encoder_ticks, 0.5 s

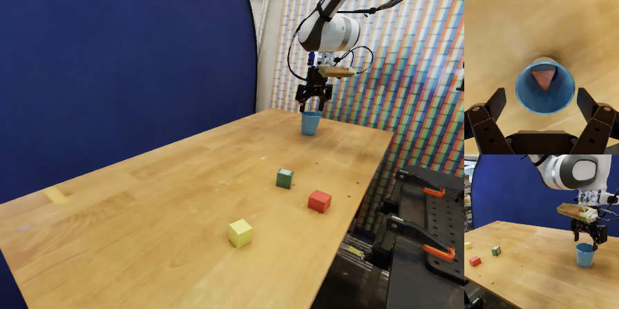R joints -14 34 -17 -106 16 138 -11, 556 -320 92, 0 1 -100, -49 -87 -1, 88. Camera 230 592 327, 56 -71 -42, -78 -63 3
1883,2430,1858,843,2229,3613,1921,88

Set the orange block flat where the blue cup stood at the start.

2004,2210,1844,570,2146,3682,1992,88
